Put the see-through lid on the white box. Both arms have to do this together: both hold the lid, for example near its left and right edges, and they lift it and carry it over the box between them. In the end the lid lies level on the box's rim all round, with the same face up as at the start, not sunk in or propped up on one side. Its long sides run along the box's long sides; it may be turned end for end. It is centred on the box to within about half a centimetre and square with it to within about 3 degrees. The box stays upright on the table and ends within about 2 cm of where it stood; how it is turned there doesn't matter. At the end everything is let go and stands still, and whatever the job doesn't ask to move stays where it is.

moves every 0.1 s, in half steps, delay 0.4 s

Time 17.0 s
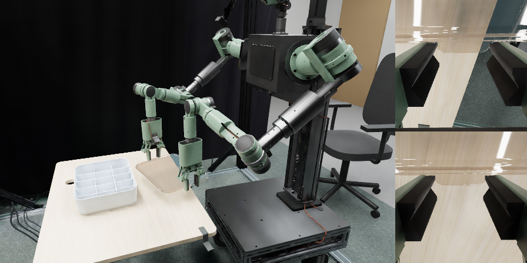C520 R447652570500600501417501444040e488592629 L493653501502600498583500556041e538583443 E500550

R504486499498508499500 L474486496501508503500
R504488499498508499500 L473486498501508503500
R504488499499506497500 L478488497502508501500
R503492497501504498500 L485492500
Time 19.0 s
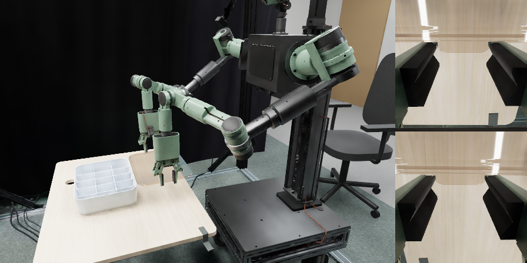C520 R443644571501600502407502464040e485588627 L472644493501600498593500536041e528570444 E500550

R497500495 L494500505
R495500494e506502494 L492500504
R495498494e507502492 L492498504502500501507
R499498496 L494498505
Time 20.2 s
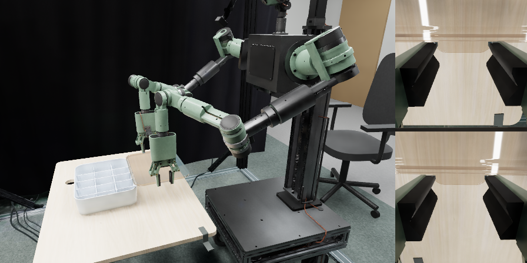C520 R440644570501600502407502464040e485586625 L469644492501600498593500536041e527569445 E500550

R501500496 L499500504
R503500497 L498500506
R503498497 L498500506
R501498496 L498500506
R501500496 L498498506
R502500494 L498498506 B506501500
R502500494 L497500503 B511501500
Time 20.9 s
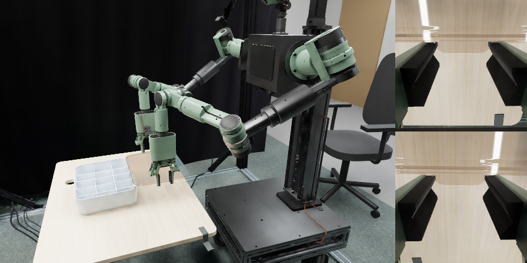C520 R440644570501600502407502464040e485586625 L469644493501600498593500536040e527569445 E500550

R501498496 L499500504 B515501500
R501498496 L498498506 B518501500
R503500497 L498498506 B519500500
R501500496 L499500504 B519500500
R501498496 L499500504 B519500500
R501498496 L498500506 B519500500
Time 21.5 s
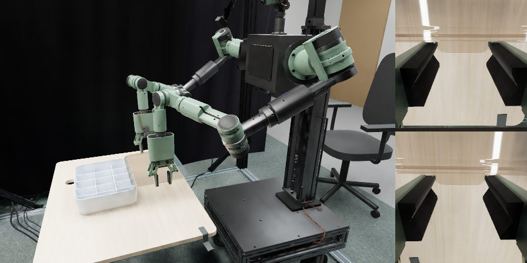C520 R438644570501600502407502464040e483586624 L467644492501600498593500536040e525569445 E500550

R501500496 L498500506 B519500500
R504500495 L499498504 B519500500
R503498497 L499498504 B519499500
R501498496 L498500506 B519499500
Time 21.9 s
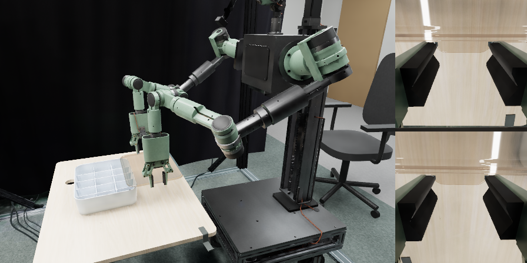C520 R433644568501600502407502464040e478586623 L462644490501600498593500536040e520568443 E500550

R501500496 L498500506 B519499500
R501500496 L499500504 B519499500
R502500494 L499500504 B519499500
R501500496 L498498506 B519499500
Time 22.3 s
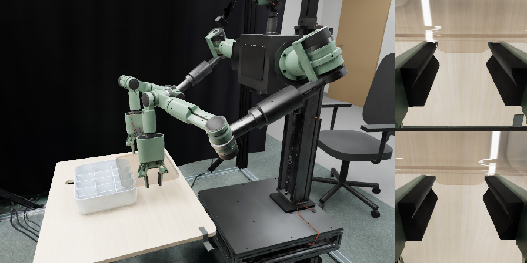C520 R429644567501600502407502464040e474586621 L458644489501600498593500536040e516569442 E500550

R501498496 L498498506 B519498500
R503498497 L496500505 B519498500
R503500497 L498500506 B519498500
R502500494 L499498504 B519498500
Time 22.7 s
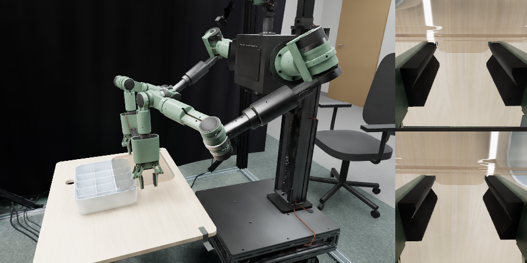C520 R424644565501600502407502464040e469586620 L453644488501600498593500536040e511569440 E500550

R501500496 L499498504 B519498500
R501500496 L498500506 B519498499
R503500497 L498500506 B519498500
R503498497 L498500506 B519498500
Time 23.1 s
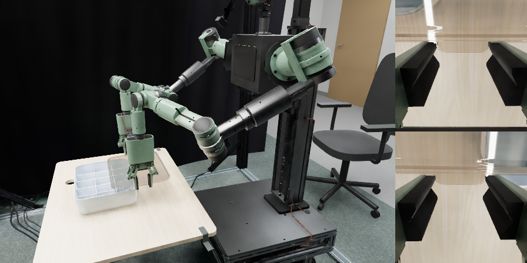C520 R420644564501600502407502464040e464586618 L448644486501600498593500536040e506568439 E500550

R501498496 L499500504 B519498500
R501500496 L499498504 B519498500
R502500494 L498498506 B519498500
R502498494 L498500506 B519498500
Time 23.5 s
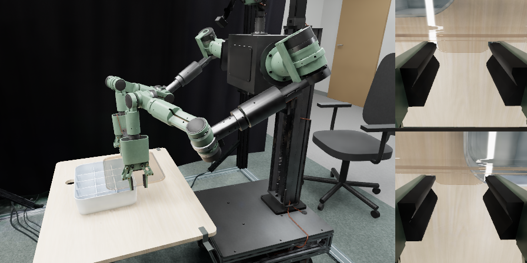C520 R415644563501600502407502464040e460586617 L444644485501600498593500536040e502568438 E500550

R501498496 L498500506 B519498500
R501500496 L497500503 B519498500
R503500497 L499498504 B519498500
R501498496 L498498506 B519498500
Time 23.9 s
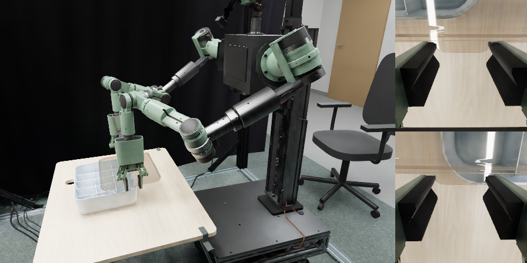C520 R410644561501600502407502464040e455586616 L439644484501600498593500536040e497569436 E500550

R502498494 L498500506 B519498500
R501500496 L499500504 B519498500
R501500496 L499500504 B519498500
R504500495 L498500506 B519498500
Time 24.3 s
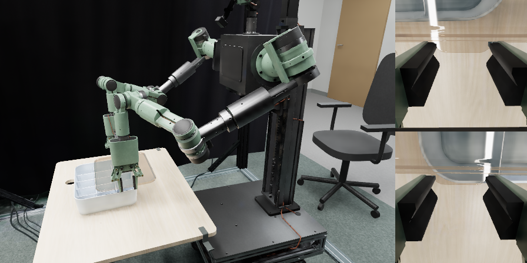C520 R406644560501600502407502464040e451586614 L435644482501600498593500536040e493569435 E500550

R503500497 L498498506 B519498500
R501500496 L499498504 B520498500
R501498496 L497500503 B520498500
R501498496 L498500506 B520498500
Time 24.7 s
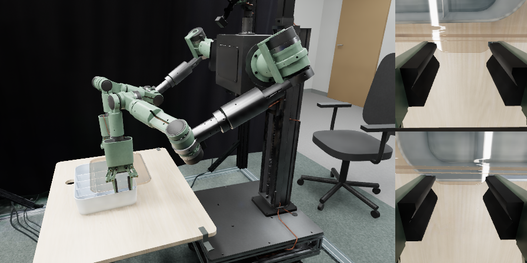C520 R401644559501600502407502464040e446586613 L430644481501600498593500536040e488569434 E500550

R501498496 L498498506 B519498500
R501498496 L498498506 B519498500
R504500495 L499500504 B519498500
R501500496 L499500504 B519498500
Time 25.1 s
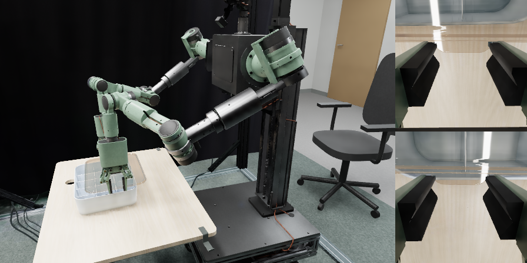C520 R396644557501600502407502464040e441586612 L425644479501600498593500536040e483569432 E500550

R501500496 L498498506 B519498500
R504500495 L498500506 B519498500
R503498497 L499500504 B514498500
R501498496 L498498506 B509498500
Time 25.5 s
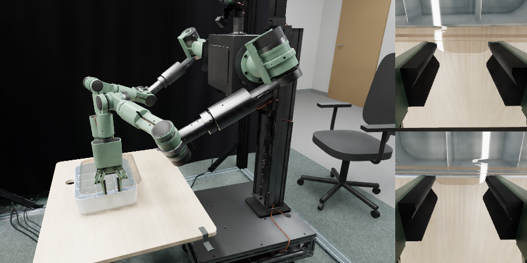C520 R392644556501600502407502464040e437586610 L421644478501600498593500536040e479568431 E500550

R501500496 L498500506 B505498500
R501500496 L499500504
R501500496 L498498506
R501500496 L498498506
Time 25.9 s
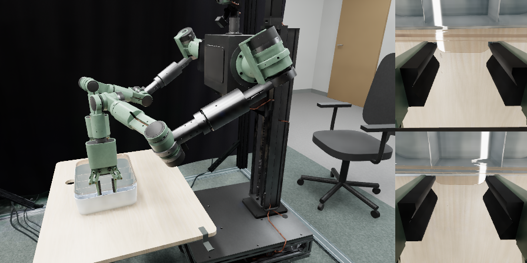C520 R388644555501600502407502464040e433586609 L416644477501600498593500536040e475569430 E500550

R504498495 L499500504
R501500496 L498502506
R499502497 L498502508
R501504498498498499500 L498502508500498500500
R501504498 L499502508
R499502497 L499504508
R499502497498498499500 L498504508502498501500
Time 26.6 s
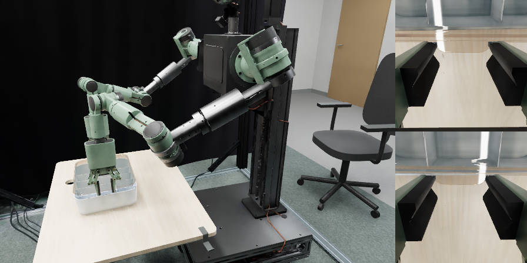C520 R387644555501600502407502464040e432586609 L416645477501600498593500536040e474569430 E500550

R501502498 L498502508
L498502506
R501502496 L498502506
R501504496 L498504506
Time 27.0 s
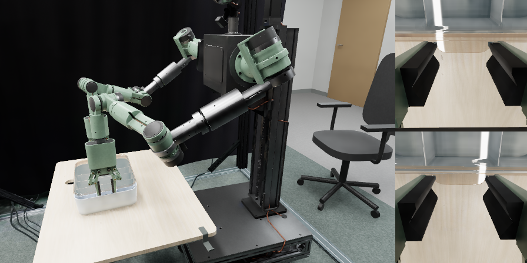C520 R386645555501600501407502463040e432587610 L416645478501600498593500537040e474569431 E500550

R501504496500498500500 L498504506
R501504496 L500504506501498503500
R499504497 L498504506
R499502497 L498504506
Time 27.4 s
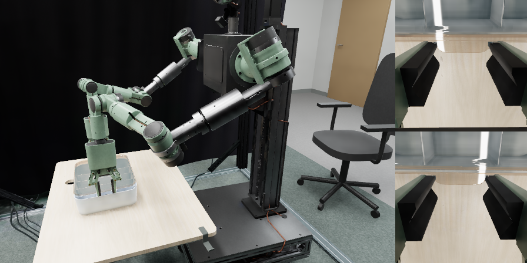C520 R386645555501600501407502463040e432587610 L416646478501600498593499537040e474569431 E500550

R501502496 L498504508
R503502497e510506495 L498502506
R501502496 L498502506
R501502496 L498504506
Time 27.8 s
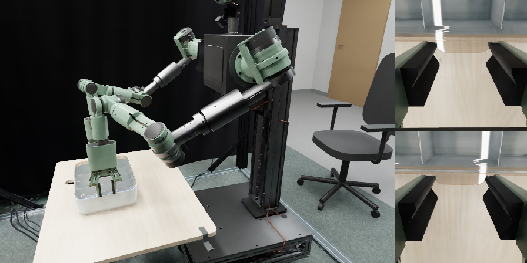C520 R386646556501600502407501462040e432587610 L416647478501600498593500537040e474570431 E500550

R503502497 L499504504
R504500495 L499504504
R501500496 L498502506
L498502506
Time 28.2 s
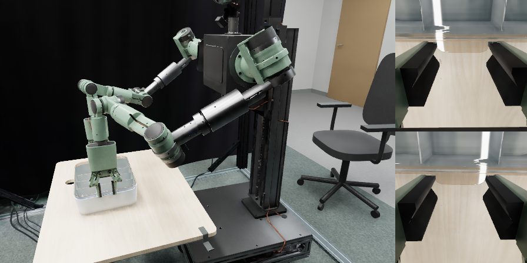C520 R386647556501600502407502462040e433587609 L416648478501600498593500538040e474570431 E500550

R501500496 L498502506
R501500498 L496502507
L496500507
R501502498 L498500506
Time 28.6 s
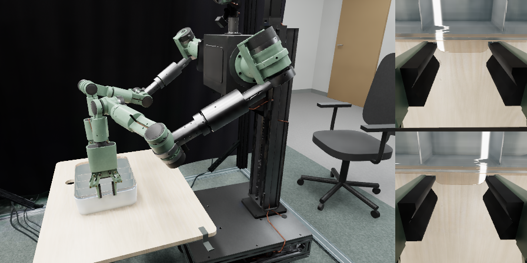C520 R386647556501600502407502462040e433587609 L416649478501600498593500537040e474570431 E500550

R501504496 L498500506
R501504496 L498500506
R503504497 L498500506
R503504497 L498500506
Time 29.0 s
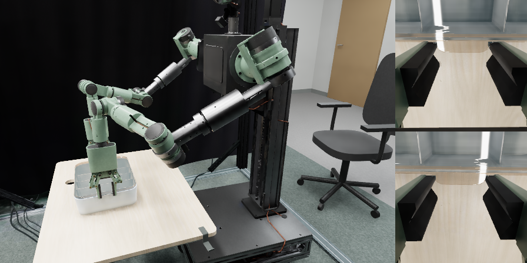C520 R385647556501600502407502462040e433587610 L416649479501600498593500537040e474570432 E500550

R501504496 L498500506
R501504496 L498502506
R500500500 L500500500
R500500500 L500500500
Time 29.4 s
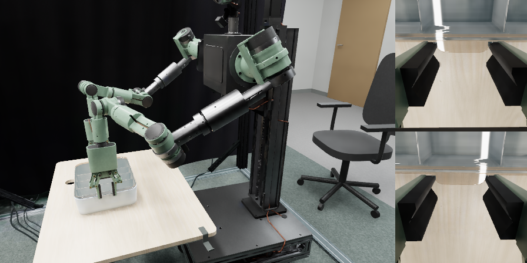C520 R385648556501600502407502462040e433588610 L416649479501600498593500537040e474571432 E500550

hold
hold
hold
R499500504 L501500496
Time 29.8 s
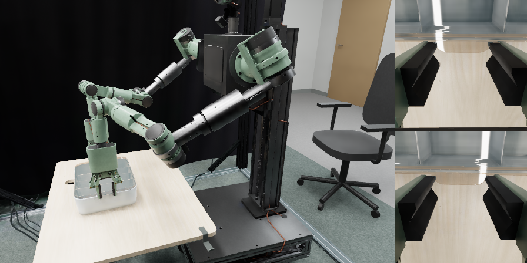C520 R385648556501600501408501462040e433588610 L416649479500600498593500538040e475571431 E500550

R497500510 L503500490
R497500510500500500517 L502500492498500499517
R498502506502500501517 L502500494498500499517
R498500508500500500521 L502498492500500500521
R495498509500500500511 L505498491500500500512
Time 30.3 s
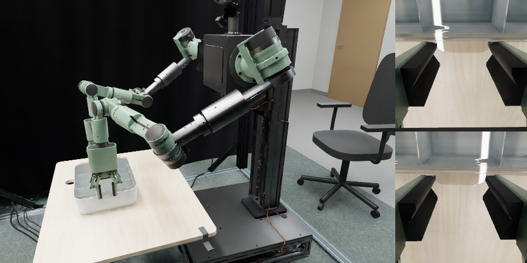C520 R385648556501600501408501462040e433588610 L416649479500600499593500538040e475571431 E500550

R496488511500500500510 L506488489500500500512
R496478511500500500506 L504478489500500500508
R495444509500500500505 L503442490500500500506
R496410505 L502410494
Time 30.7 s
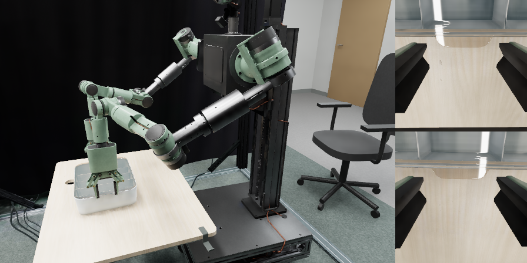C520 R385648557501600500408501461059e433588611 L416649478500600499593501537058e475571430 E500550

R497442501 L499444497
R498486499 L498486499
hold
hold
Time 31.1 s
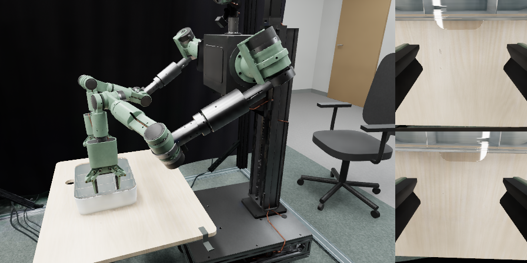C520 R384640560501600501408501461065e431587612 L418640476500600499593500537065e475569427 E500550

hold
hold
hold
hold
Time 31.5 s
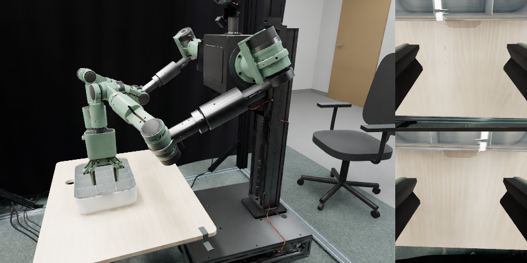C520 R384635560501600500408501461065e429585611 L417635476500600499593501537065e473566426 E500550

hold
hold
hold
hold
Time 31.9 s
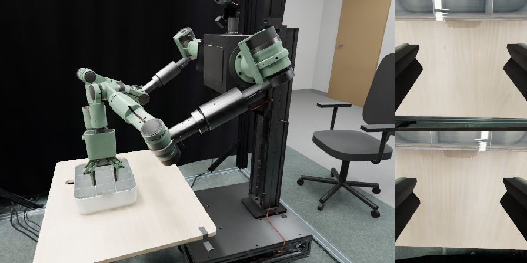C520 R384635560501600500408501461065e429585611 L417635476500600499593501537065e473566426 E500550

hold
hold
hold
hold
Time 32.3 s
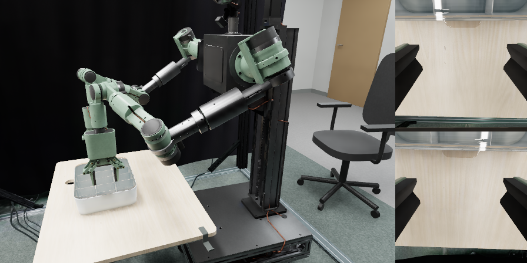C520 R384635560501600500408501461065e429585611 L417635476500600499593501537065e473566426 E500550

done
